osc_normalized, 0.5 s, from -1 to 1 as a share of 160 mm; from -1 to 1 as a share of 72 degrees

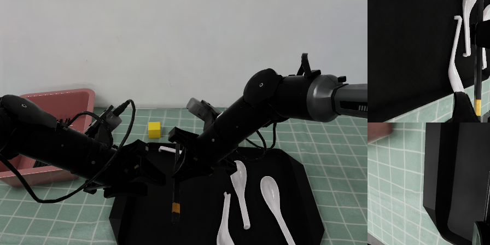R 332 39 120, 0 63 -78, -3 -78 -63, 10. L 283 91 151, 11 -70 -70, -2 -71 71, 39. Camera 8 30 529, 75 0 -66, -1 -100 -1

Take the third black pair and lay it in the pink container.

[0.012, 0.043, 0.040, 0.054, -0.005, 0.008, 1.00, 0.004, -0.002, -0.003, 0.004, -0.005, 0.004, 0.21]
